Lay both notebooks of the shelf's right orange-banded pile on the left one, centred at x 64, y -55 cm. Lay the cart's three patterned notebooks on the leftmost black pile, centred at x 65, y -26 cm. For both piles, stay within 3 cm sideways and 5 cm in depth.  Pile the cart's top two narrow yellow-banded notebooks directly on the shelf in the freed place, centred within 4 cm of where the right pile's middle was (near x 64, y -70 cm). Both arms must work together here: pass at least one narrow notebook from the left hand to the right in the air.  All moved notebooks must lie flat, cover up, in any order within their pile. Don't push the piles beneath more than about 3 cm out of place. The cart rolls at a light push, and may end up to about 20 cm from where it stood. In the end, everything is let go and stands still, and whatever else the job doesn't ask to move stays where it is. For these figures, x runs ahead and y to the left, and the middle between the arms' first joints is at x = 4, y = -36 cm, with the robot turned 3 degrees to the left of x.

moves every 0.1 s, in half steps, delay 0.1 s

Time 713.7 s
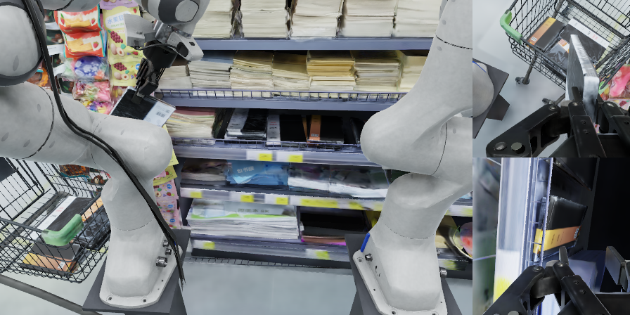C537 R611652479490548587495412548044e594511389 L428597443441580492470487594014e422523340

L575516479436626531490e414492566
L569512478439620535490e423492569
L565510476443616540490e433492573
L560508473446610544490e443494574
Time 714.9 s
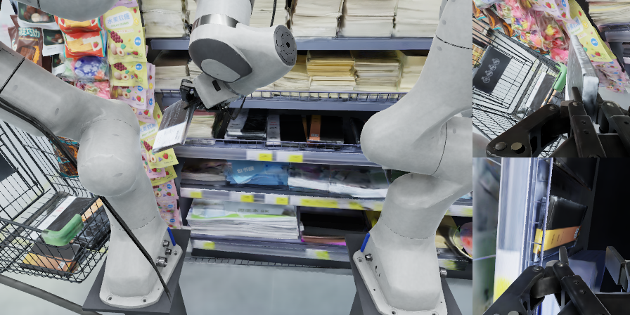C537 R611652479490548587495412548044e594511389 L464599434439557555576561521014e398519372

L499500488486534531490e493500525
L491500493491522525490e494502515
L484500498492512519490e495502507
L478502501494506515490
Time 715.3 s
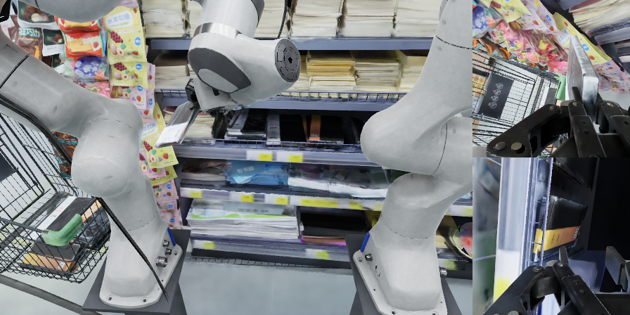C537 R611652479490548587495412548044e594511389 L468599432443554562572569506014e398518376

L476502501494504513490
L476502501496504514490
L476502501496502514490
L480502502497502510490
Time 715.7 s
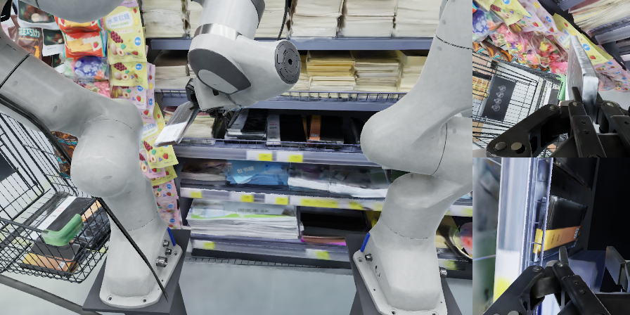C537 R611652479490548587495412548044e594511389 L468599432443553562571570504014e398518376

L486500500497502506490
L492498501
L496498500
hold
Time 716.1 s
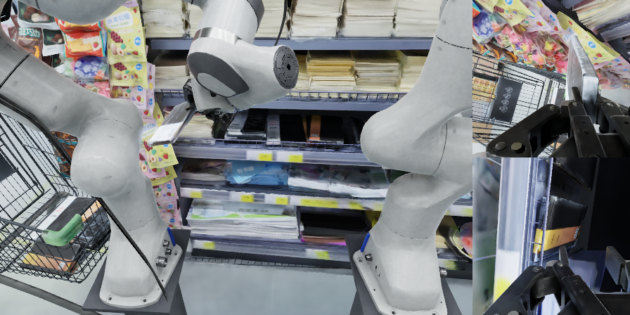C537 R611652479490548587495412548044e594511389 L466599432441552562567574502014e398518376

hold
L521516513500508504490
L541536525499518510490
L560554537496526514490
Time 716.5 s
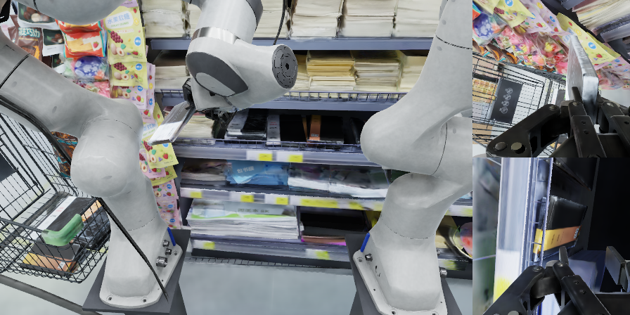C537 R611652479490548587495412548044e594511389 L466599432442551563567574501014e398518376

L555554531497522512490
L561560531496522514490
L566564534496524516490
L576570539494528517490
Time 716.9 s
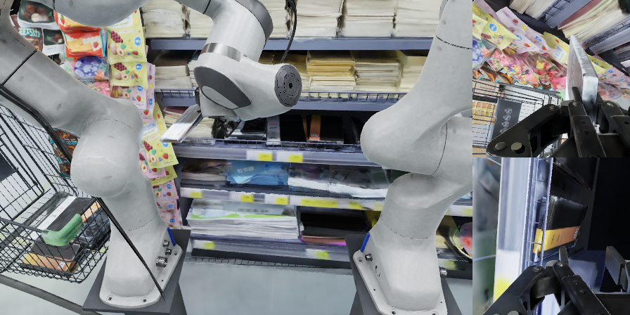C537 R611652479490548587495412548044e594511389 L472604437447549569563578494014e403515377

L561560529494520513490
L561564531494520513490
L566564534494520513490
L576568541492524515490
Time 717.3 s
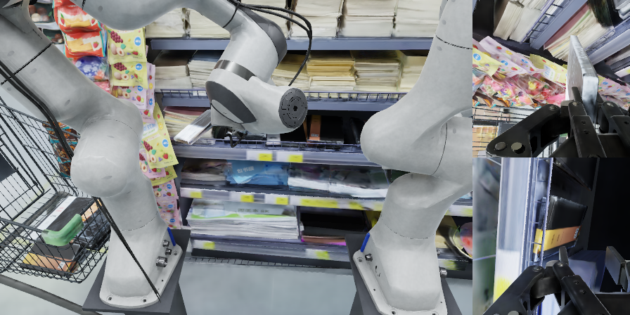C537 R611652479490548587495412548044e594511389 L481612442454545577554582484014e415512380

L560558533492518513490
L562560536492518513490
L568564538492520513490
L577570543492524515490
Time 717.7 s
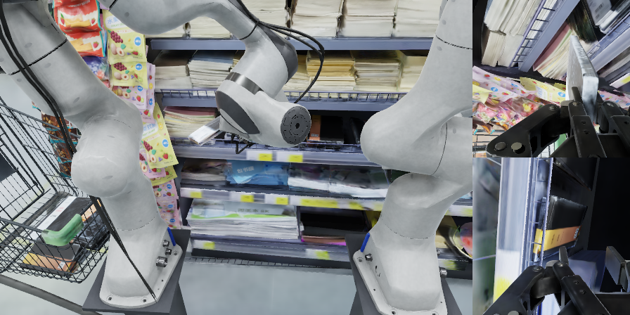C537 R611652479490548587495412548044e594511389 L489619447461543581546586476014e426510382

L562560534494516513490
L560566537494516513490
L564570540496518516490
L569574546496520518490
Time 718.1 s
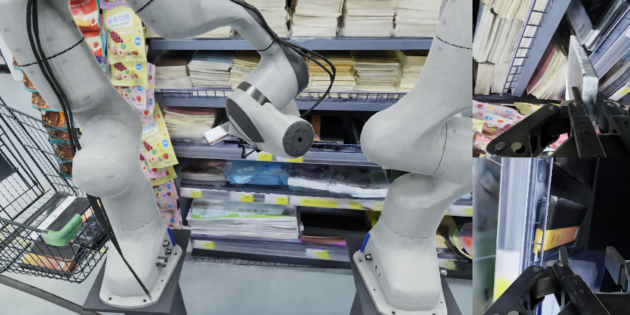C537 R611652479490548587495412548044e594511389 L497625452469541586536588470014e437510384

L570580553500522520490
L570584557501522522490
L560578551504518521490
L549580560510516521490
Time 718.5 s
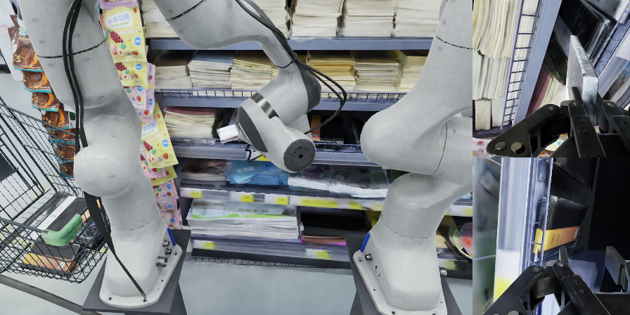C537 R611652479490548587495412548044e594511389 L506632459478536590522592468014e451512387

L540578571516516522490
L527566562514510516490
L512562572521506513490
L503556577525506509490
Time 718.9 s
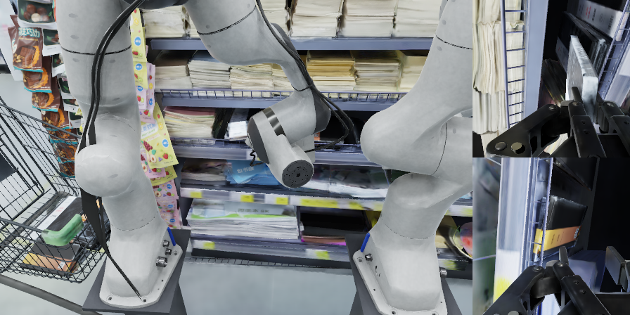C537 R611652479490548587495412548044e594511389 L512640467484528595507596473014e466517391

L497548574523506507490
L488544571522502505490
L481538562518500500490
L479530556516498498490
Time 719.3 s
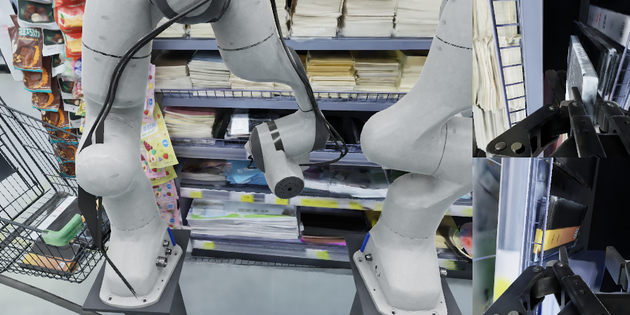C537 R611652479490548587495412548044e594511389 L512644476488516598499599484014e476523395

L480526548515498496490
L479524542513496495490
L480522534511496493490
L480522530509496493490
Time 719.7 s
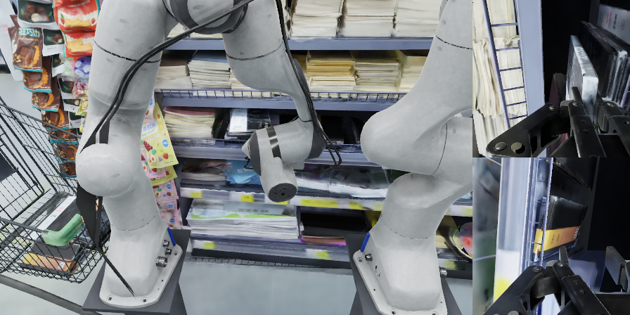C537 R611652479490548587495412548044e594511389 L511645482490509599498600491014e482527397

L480520530507496495490
L480520530507496495490
L478520530507496495490
L479518524505496495490
